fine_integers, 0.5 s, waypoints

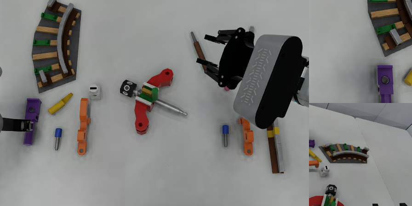R 387 -76 291, 58 54 -62, 81 -30 50, 32. L 331 300 71, 26 -1 -96, -3 -100 0, 33. Camera 110 14 790, 35 0 -93, 0 -100 0
38675,-7613,29148,-21125,-18368,-13651,3212,33052,30044,7146,31058,-444,4153,3311

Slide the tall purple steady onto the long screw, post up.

38687,-7619,29150,-21130,-18354,-13652,3120,34697,29807,1830,31049,-413,4046,3384
